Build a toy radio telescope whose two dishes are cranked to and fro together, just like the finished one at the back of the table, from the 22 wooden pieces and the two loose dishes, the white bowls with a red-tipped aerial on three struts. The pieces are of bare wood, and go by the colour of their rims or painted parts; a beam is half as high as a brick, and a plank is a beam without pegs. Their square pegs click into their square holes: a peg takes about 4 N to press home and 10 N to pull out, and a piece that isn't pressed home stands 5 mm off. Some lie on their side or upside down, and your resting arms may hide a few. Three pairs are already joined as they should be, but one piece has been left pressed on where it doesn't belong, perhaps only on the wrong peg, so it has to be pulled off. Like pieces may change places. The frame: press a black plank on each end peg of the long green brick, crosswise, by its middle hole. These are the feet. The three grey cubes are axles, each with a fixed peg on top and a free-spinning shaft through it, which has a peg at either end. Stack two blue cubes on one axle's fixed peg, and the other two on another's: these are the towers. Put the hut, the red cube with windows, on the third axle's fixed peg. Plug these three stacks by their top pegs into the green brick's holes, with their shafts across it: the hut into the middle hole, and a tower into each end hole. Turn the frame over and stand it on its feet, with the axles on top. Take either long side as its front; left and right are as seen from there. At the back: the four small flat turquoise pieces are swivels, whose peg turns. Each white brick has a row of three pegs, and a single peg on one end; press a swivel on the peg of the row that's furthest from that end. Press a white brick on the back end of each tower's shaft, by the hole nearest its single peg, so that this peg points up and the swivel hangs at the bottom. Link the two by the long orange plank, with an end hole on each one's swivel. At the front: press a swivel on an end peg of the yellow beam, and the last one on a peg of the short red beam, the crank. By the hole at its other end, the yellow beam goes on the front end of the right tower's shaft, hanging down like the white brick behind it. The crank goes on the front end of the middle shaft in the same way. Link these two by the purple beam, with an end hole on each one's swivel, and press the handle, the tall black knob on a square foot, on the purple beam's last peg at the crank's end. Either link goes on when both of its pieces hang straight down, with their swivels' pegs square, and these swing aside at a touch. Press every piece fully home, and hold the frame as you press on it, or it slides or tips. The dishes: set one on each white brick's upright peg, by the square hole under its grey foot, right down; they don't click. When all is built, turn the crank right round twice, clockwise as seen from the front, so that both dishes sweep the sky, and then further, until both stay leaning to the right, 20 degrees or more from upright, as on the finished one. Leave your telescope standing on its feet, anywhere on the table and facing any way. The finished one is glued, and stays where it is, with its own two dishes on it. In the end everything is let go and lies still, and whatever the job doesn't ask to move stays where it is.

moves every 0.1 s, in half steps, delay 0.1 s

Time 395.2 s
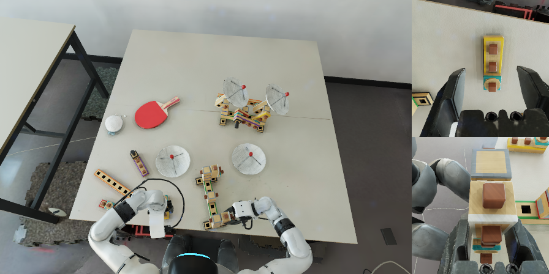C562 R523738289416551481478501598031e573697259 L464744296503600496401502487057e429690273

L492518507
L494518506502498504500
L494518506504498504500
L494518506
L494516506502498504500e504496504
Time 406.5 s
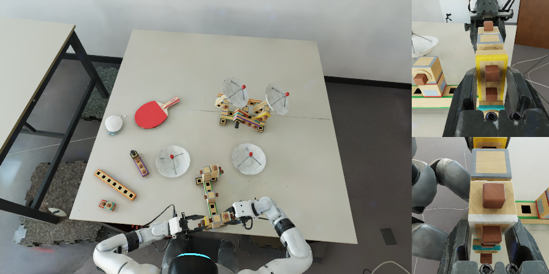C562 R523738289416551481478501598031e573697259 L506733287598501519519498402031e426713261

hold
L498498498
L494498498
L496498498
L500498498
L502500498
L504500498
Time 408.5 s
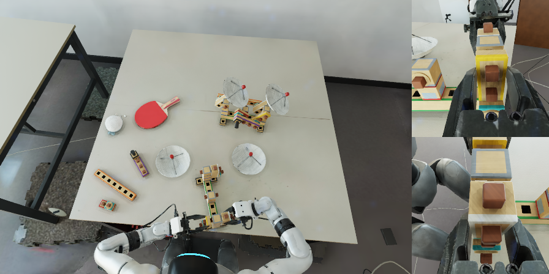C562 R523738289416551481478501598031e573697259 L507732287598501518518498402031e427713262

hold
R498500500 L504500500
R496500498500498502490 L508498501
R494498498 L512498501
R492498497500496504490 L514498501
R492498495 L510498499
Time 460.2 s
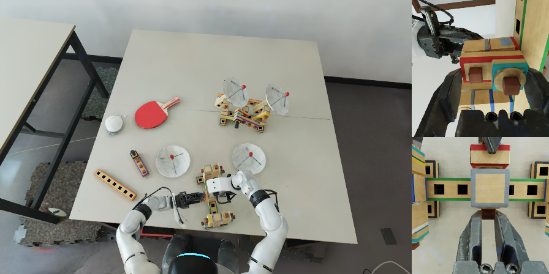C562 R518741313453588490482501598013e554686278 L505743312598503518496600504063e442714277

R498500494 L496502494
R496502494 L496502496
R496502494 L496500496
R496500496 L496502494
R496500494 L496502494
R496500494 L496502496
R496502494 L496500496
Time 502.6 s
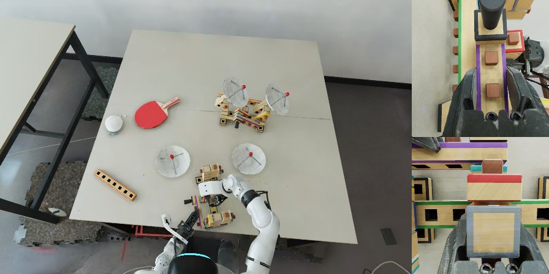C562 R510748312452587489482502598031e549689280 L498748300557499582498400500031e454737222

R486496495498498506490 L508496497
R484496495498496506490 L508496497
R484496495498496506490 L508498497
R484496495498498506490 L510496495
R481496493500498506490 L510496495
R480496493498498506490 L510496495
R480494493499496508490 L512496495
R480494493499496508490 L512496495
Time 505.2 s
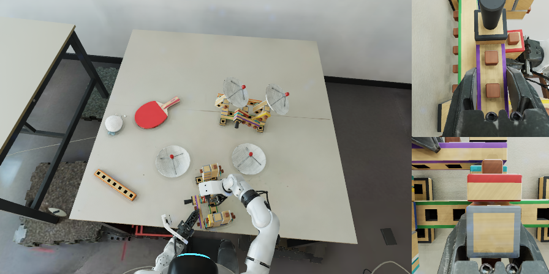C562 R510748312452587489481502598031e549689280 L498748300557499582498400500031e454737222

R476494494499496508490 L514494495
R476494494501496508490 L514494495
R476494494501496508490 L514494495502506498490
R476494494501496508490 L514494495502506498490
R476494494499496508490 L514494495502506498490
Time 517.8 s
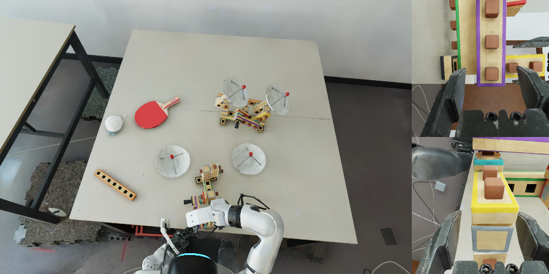C562 R515736288501600497480504598056e543664275 L499748287578498562496400502056e446734220

R500512502 L508498505
R500512502 L506498504e514506499
R500514502 L504496502e514504497
R500516502
R500514502
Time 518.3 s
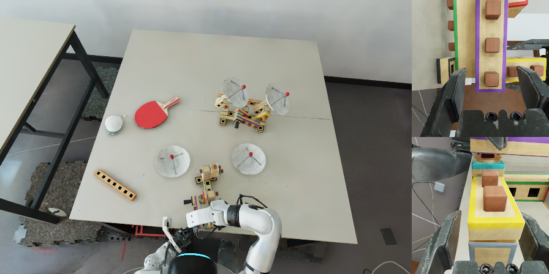C562 R515740288502600497480504598056e543667276 L500748288578497562494400503056e448735221

R500508502502500500460 L500498500500500500460
R500502502502500500460 L502498500500500498460
R502500502502500500460 L502498500500500498460
R502500500500500500469 L502498500500500498469
R502500500500500500469 L500498500500500498469
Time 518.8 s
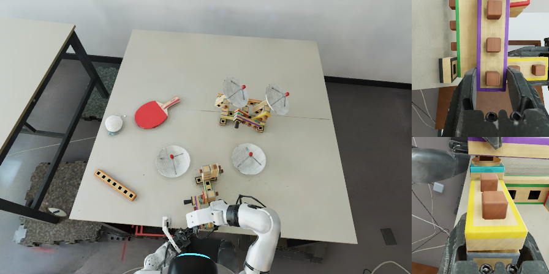C562 R515741288501600498480503598031e543668277 L500748288578498562495400503032e448735220

R502500500500500500469 L500498500500500500469
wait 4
R498500500 L504498500500498500490
R494500498500498502490 L508498499500494500490
R492498499 L512498499500492502490
R488498497500496504490 L514498499502492504490
R488498497 L510498497
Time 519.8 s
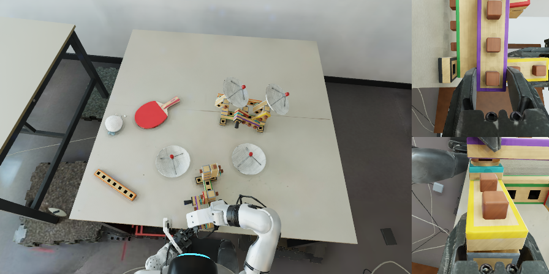C562 R515741288501600498480502598031e543668277 L501748288576499565495400504032e450735219

R488498497 L508496497
R488498497 L506496498
R490498497 L506496498
R490498497 L506496498
R490498497 L506496498
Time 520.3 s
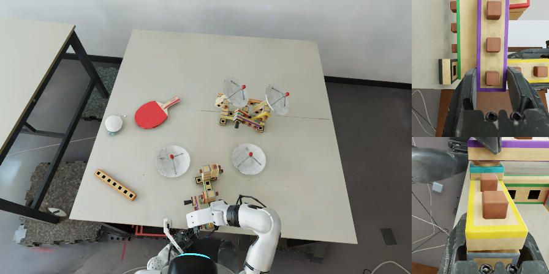C562 R515741288501600498480502598031e543668277 L501748288574499567496400503032e451735218

R490498499 L508496497
R492500499 L508496497
R492500499 L506496498
R492500499 L506496498
R492500499 L506496498
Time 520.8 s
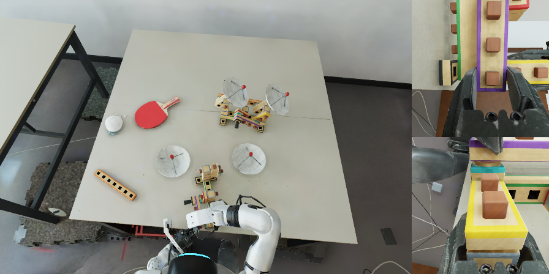C562 R515741288501600498480502598031e543668277 L501748288574500567497400503032e451735218

R492500499 L506498496
R492500499 L506496498
R492500499 L506496498
R492500499 L506496498
R492500499 L506496498
R494500498 L508498495
R492500499 L508496495
R490498499 L508496495
R490498499 L510496495
R488498499 L510494495
R488498499 L510494495
R490498499 L510494495500506496490
R490500499498498506490 L510496495500506496490
R490500499498496506490 L510496495500506496490
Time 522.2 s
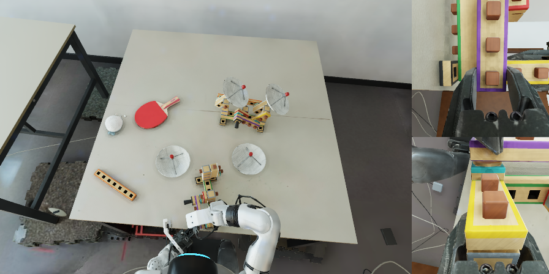C562 R515741288502600498480502598031e542668277 L501748288574500568497400503032e451735218

R490500499498496506490 L510496495500506496490
R490500499 L510496493
R490500499 L510496493
R490498499 L510496493
R490498499 L510496493
R492500499 L510496493
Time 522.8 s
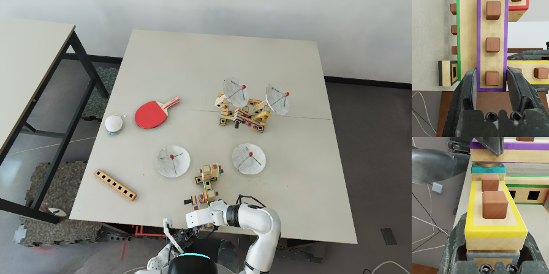C562 R515741288501600498480502598031e543668277 L501748288574499568497400503032e451735218

R492500499 L510498493
R492500499 L510498493
R492500499 L510498493
R492500499 L510498493
R492500499 L510498493
R492500499 L510498493
R492500499 L510498493
R498500500500500500490 L506498496500504498490
R504500502500502498490 L502500496500502500490
R508502503502502496490 L498502496
R508502501
R508500501
R508500501
R508500501
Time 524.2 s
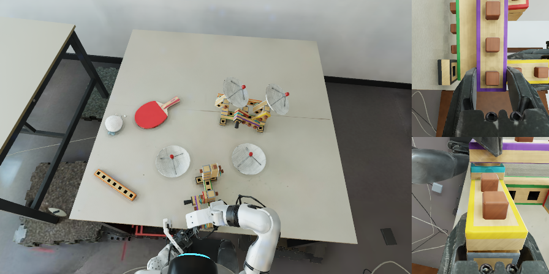C562 R515741288501600498479502598031e543668277 L501748288574499567496400503032e451735218

R506500504
R506500504
R506500504
R506500502
R506500502
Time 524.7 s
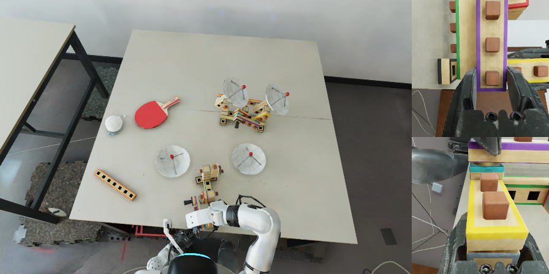C562 R515741288501600498479502598031e543668277 L501748288575499567496400503032e451735218

R506500502
R504500502
R504500502
R504500502
hold
hold
R502500500500500500514 L498500502498498500520
R502500500500500500511 L500500502498498500520
R500500500500500500508 L498500502500498500517
L498502502
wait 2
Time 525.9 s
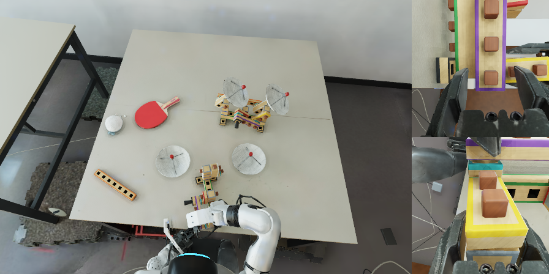C562 R515741289502600499480502598041e543667277 L501748288575499566496400503051e451734218

hold
R500488500 L481502481498500502500
R498476500 L462502465498498504500
R498466498 L446502468493492517500
R496466498 L443500484490486525500
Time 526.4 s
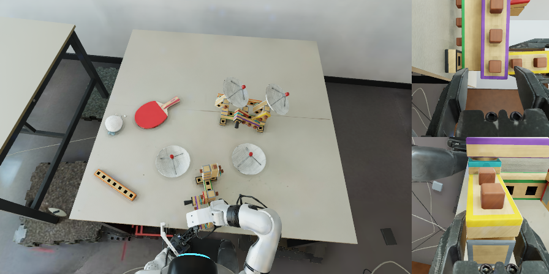C562 R515738289502600499480502598041e543666276 L497749284574503567499400505051e449732214

R498466496 L446500506486482533500
R498466498 L449504519486480535500
R498464498 L448504528486480535507
R498464498 L444508530484480537507
R498468500 L438506530482478537500
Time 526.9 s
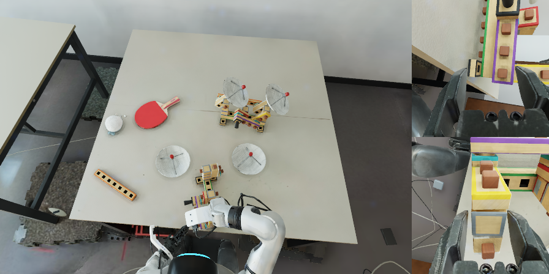C562 R515730288502600498480502598041e543661272 L486751285562527574521404518055e446728209

R498472500 L434506533482478537500
R500484502 L430504535482478537500
R500492504 L428504535482480537500
R500498504 L424504535482480537500
R500498504 L422504537482478535500
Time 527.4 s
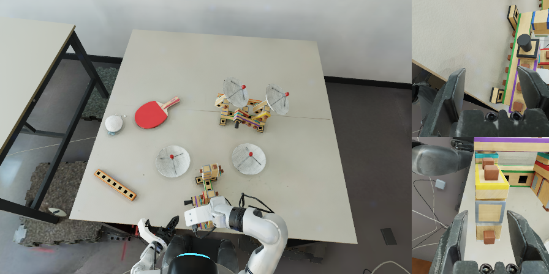C562 R515726288502600498480503598041e544659270 L473752292539552576543417535057e444729214

R500498504 L420502539482478535500e483518551
R500498504 L416500538482478537500
R500498504 L412500538480478537500
L410502538480478537500
L436500526486482525500
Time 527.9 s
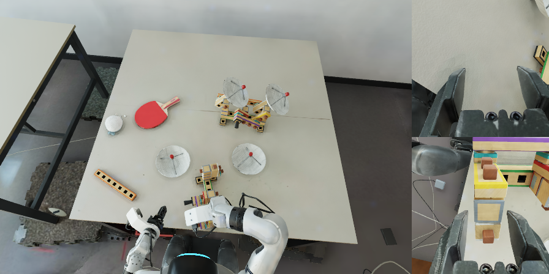C562 R515726288502600498480502598041e544659270 L458752301513568572557436551057e440733225

L436500526488482525500
L426496533486482529500
L434494531490484525500
L432496529488484523500e491496545
L424494533488482527500e493494551
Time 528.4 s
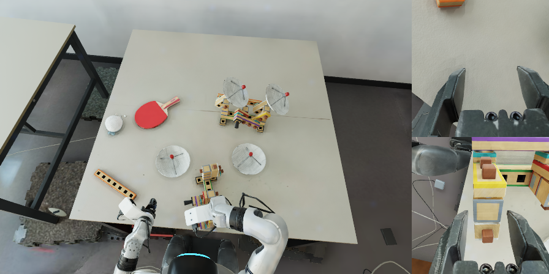C562 R515726288502600498480502598041e544659270 L446752307493576565562453563057e435732237

L430490533490484525500
L426492531490482527500
L418488536488482529500
L426486533490484527500
L426488531488484527500
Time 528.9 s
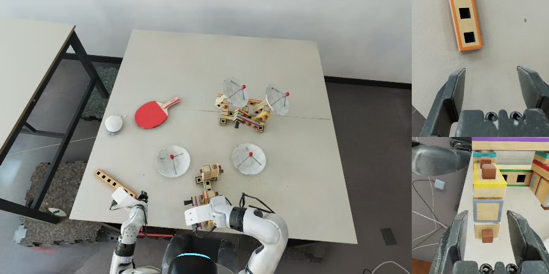C562 R515726288502600498480502598041e544659270 L433751314474578556562469572057e434730247

L422486535488482529500
L424482535490484529500
L426488531490484527500
L430488531492484525500e505482542
L436486530493486520500e507482542
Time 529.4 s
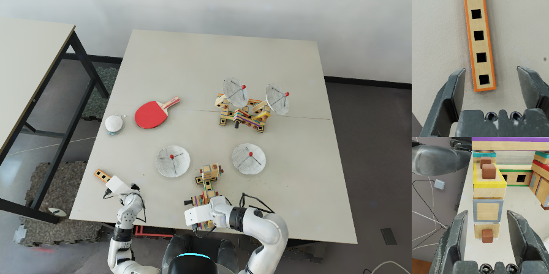C562 R515726288502600498480502598041e544659270 L421750321455577546560488579057e433725257

L443486524495488518500
L457484517499490512500
L465490514501492510500
L469494514501494508500
L471494514503494508500
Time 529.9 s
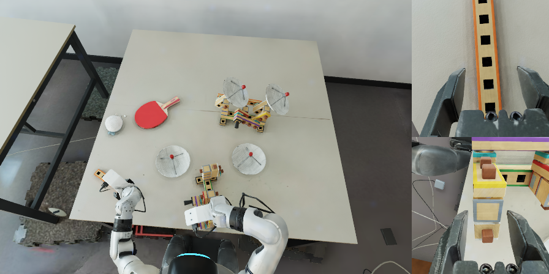C562 R515726288502600498480502598041e544659270 L414751325446575539556497583057e434723263

L473492514504496506500
L473490514504496506500
L475490514504496506500
L475490514504494506500
L479486511504494506500
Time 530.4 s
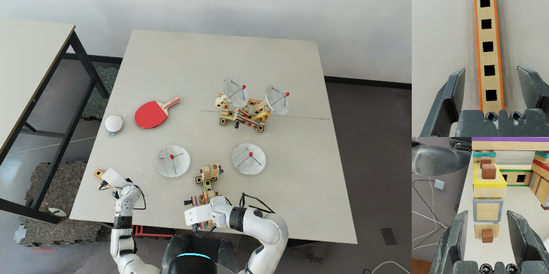C562 R515726288502600498480502598041e544659270 L411754326444574538556500583057e434722264

L483484511504496504500
L489482509506496502500
L489480509506498502500
L489480509506496502500
L491480509506498502500
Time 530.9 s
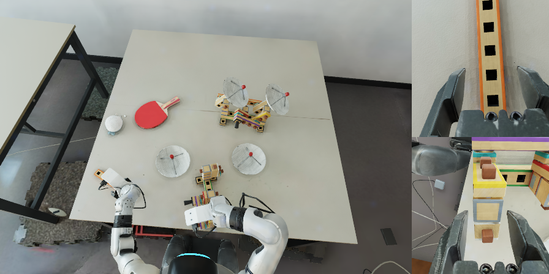C562 R515726288502600498480502598041e544659270 L410754327443573537555501584057e435721265

L490484507
L494490502
L496492502
L498496502
hold
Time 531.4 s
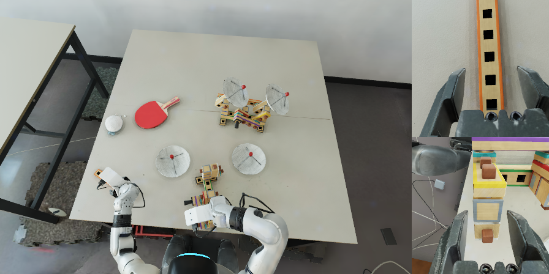C562 R515726288502600498480502598041e544659270 L408752328442572538554499584057e434721265

hold
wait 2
L490516505
L483526509
L483528509498498502500
L486528507
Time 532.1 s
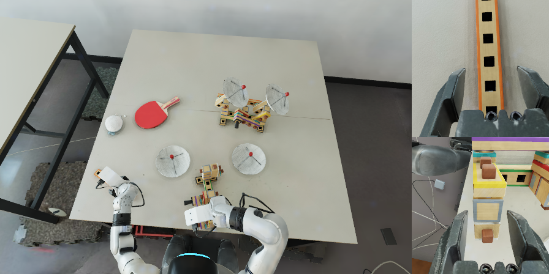C562 R515726288502600498480502598041e544659270 L406754329442572538554499584057e435720266

L490526507
L492524505
L494520504
L498516504
L498514504
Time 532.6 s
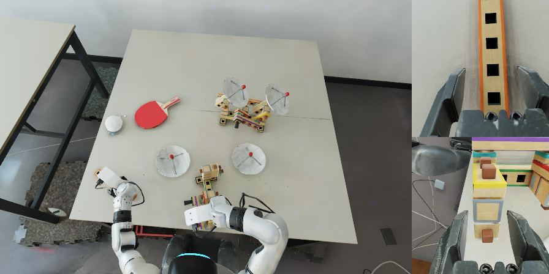C562 R515726288502600498480502598041e544659270 L404758330441572537553500585057e436719269

L498516504
L496518506
L500514504
L502510502500500502460
L504506502500500502460
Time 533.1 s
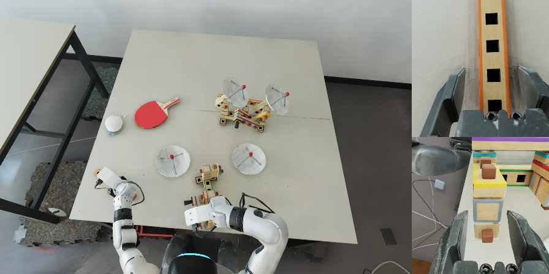C562 R515726288502600498480502598041e544659270 L402760331441572537553499585051e437718270

L504506500498500500460
L504506498498502500469
L506506498498502500469
L506506500498502500469
L504506498
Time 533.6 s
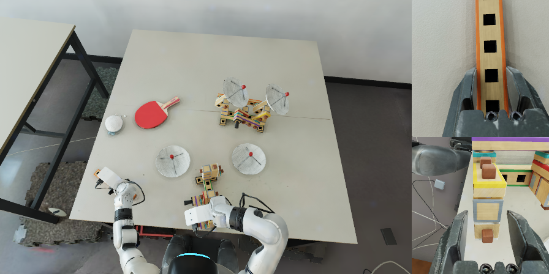C562 R515726288502600498480502598041e544659270 L402760331441571538553499585031e437718270

L504506498
L504506498
L504506498
L502504500
L502504500
L502504498
L502504498
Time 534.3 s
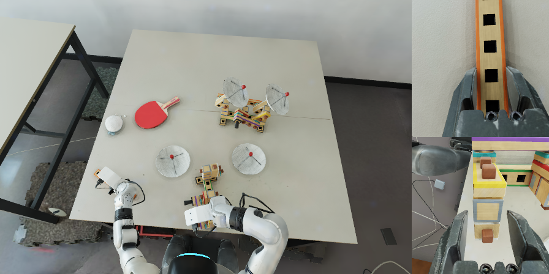C562 R515726288502600498480502598041e544659270 L402760331440571538553500585031e437718270

L502504498
L502504498
L502504498
L502504498
hold
R498492506493502515506 L508474497502502498490
R497484514488508529506 L516444497506504498490
R497486516492506527500 L514442501508504497490
R497486514494506522500 L525428508522506495490
R495484512492506525500 L536422506530508492490
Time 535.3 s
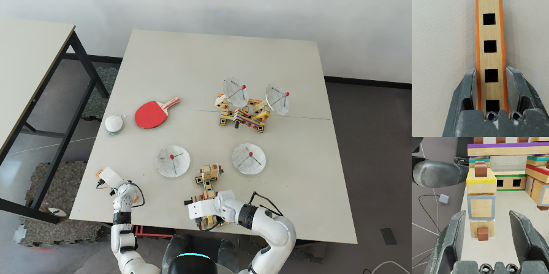C562 R515724290488599493484505599046e550661269 L406757329444573539557500582031e435720266

R497484514492508527500 L541420507534510492490
R495482514490506529500 L549416511538512491490
R495480514490506531500 L552420504540512491490
R493480515492506527500 L546428505536510492490
R493478517492506529500 L550428505537510489490
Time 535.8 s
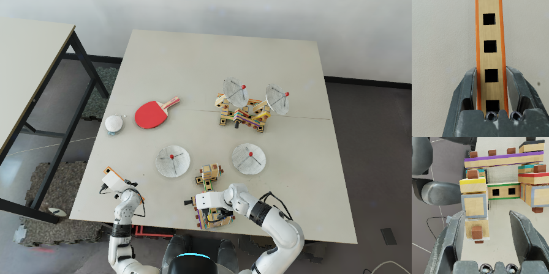C562 R515721293467594487489510599046e556664268 L418748327454569556564482575031e433725258

R491476515490506533500 L554430502537510489490
R491478515492508531500 L548438499533510490490
R489476513492506531500 L548432501534510492490
R489474515490506533500 L552432496535510490490
R489474513492506531500 L546440497531510490490
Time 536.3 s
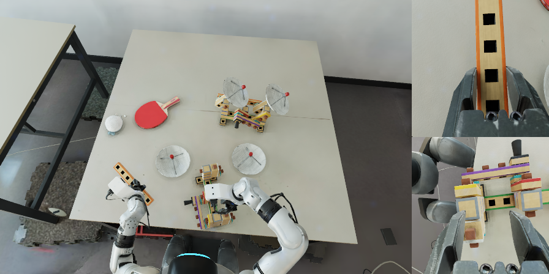C562 R515718297448584483493515599046e560668267 L431739326466559573569463562031e434728253

R489472515492508533500 L548438495533510490490
R489470515490508535500 L554434496535512490490
R489472515490506531500 L548440497534510492490
R489470517492506533500 L550440497534510492490
R489468517492508535500 L556440494534512492490
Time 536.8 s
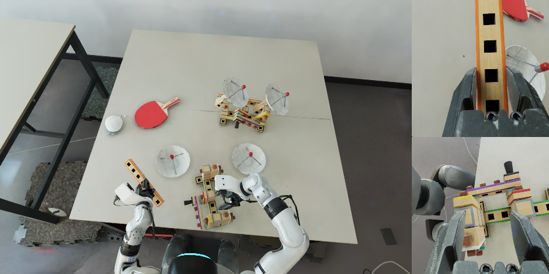C562 R515714300431569481496522597046e562672268 L443730324479546586570446546031e437732249

R489470515492508531500 L548446495530512492490
R489466515492508533500 L550446493532512492490
R489466517490508537500 L556444492535514490490
R489470515492506533500 L548448493532512492490
R489466517494508534500 L550446493532512492490
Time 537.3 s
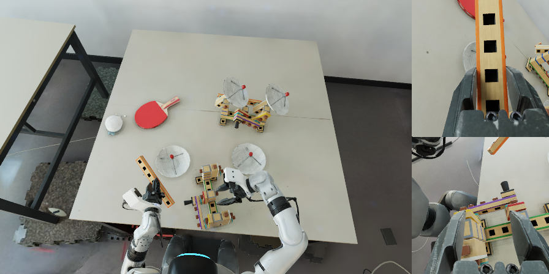C562 R515711303416551482498530595047e563677269 L456721323492529595569433527031e442735247

R489464517492508537500 L558444492533514490490
R491468515494506530500 L548452493529512490490
R491464517492508535500 L547452491531512490490
R491462519491510539500e504534506 L555448490533516490490
R491468515492508533500e504532504 L546454493528512492490
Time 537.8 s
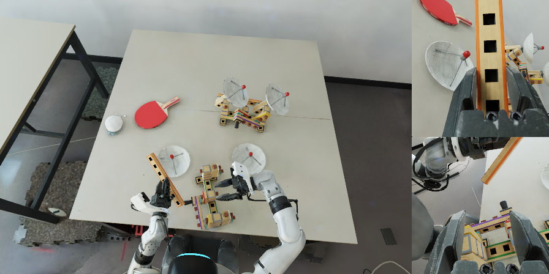C562 R514707306406530485497536593047e564681270 L467714321504511599565425506031e447738246

R493462517494508532500 L548452493530514492490
R493458519494508536500 L555446490535516488490
R494458522489510545500 L565442490541520485490
R494454524487512549500 L566442492543520485490
R496452524487512549500e498542502 L562444492543520485490
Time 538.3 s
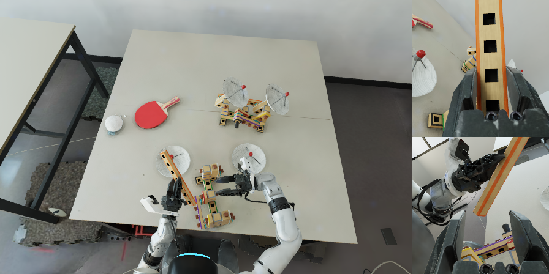C562 R514703310400504492495543590047e564689271 L480705320517488598558421480031e453739245

R498452524487512549500e498546500 L560444492543520485490
R500452524489512547500 L556448492543520485490
R500448524491514545500 L556450494543522485490
R500448524489514547500 L550454495541522485490
R499452522487512547500 L546454495541520483490
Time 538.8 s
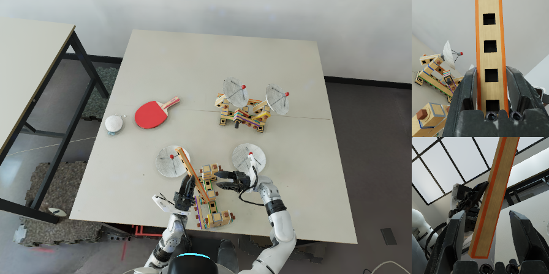C562 R514697316404472504489551586047e563697271 L493696320529458586543425449031e460740248

R497460512494506534500 L528468496527512488490
R499460512494506534500 L526470498527514488490
R499458514493508539500 L530466498533518488490
R493456513494506534500 L524470500531516486490
R493454509499504522500 L512480501523510488490
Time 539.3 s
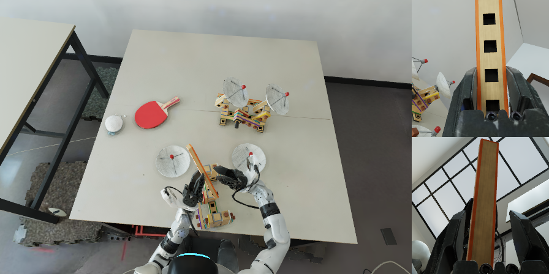C562 R513693320415450516483555582047e561705271 L502690320535438570529436429031e464738253

R488462503501500512500 L502484500517506491490
R486470501501500512500 L500482500516506493490
R486474501501498510500e486518503 L500480500516504493490
R488472501501498510500e484520503 L502480498516504493490
R490476499501500508500 L500482498514504493490
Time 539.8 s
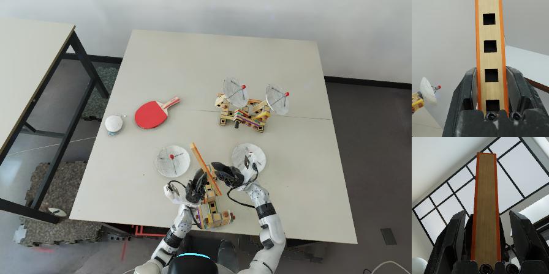C562 R511689322420443519480555581047e559708271 L504689321537430561521442421031e466737257

R494480496 L498482496510502495490
R493482492504498504500 L496484496508500495490
R495484492506496502500 L496484494508498497490
R495486492504496502500 L496484494508498497490
R495486492504496502500 L496482494506498498490
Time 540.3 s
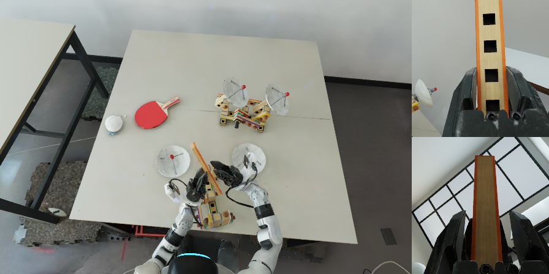C562 R511688323421442521480555581047e558710271 L504688321536428559519444419032e467737258

R493486492504496504500 L498488496
R496488494 L500492496
R498490496
R500492498
R500496498
